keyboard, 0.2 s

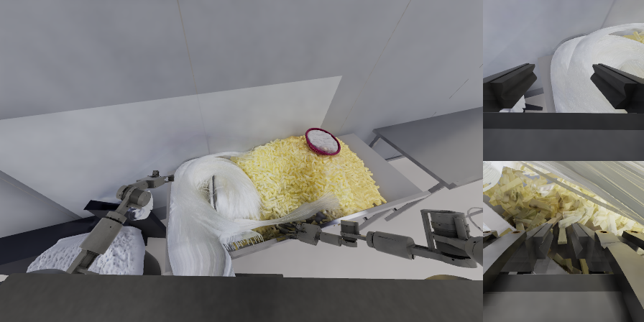R 257 999 367, -61 66 44, 59 0 81, 27. L -456 790 595, 2 68 74, 100 -1 -1, 74. Base. Camera 1048, 0 74 67, 100 0 0

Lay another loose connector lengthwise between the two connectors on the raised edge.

R> a3 w4 j1 z2
